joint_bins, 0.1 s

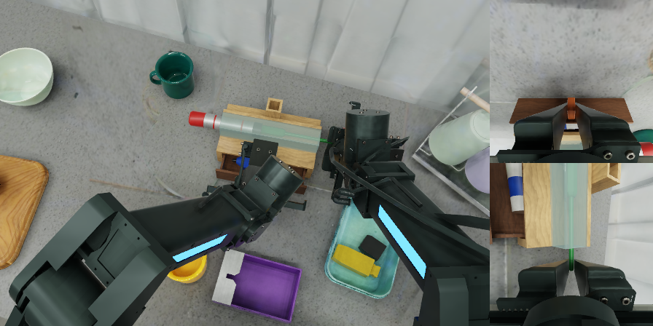R joints 15 143 100 -5 -1 100, 580 -81 73, 59 21 -78, 79 3 61, 7. L joints -31 138 84 -6 -17 -28, 468 35 33, 51 2 -86, -4 100 0, 10. Camera 210 0 780, 38 9 -92, 24 -97 0

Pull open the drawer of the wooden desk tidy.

123 126 123 130 124 124 0 125 124 119 132 127 126 0
